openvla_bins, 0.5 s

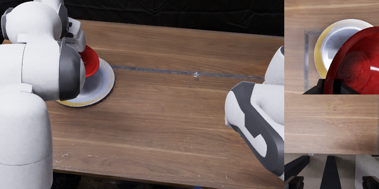R 304 100 903, 0 64 77, 99 7 -7, 78. L -296 -145 1254, -6 62 78, 99 13 -3, 3. Camera 1067, 0 -62 -79

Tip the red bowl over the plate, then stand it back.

128 128 128 128 128 128 255 134 115 121 137 61 181 0
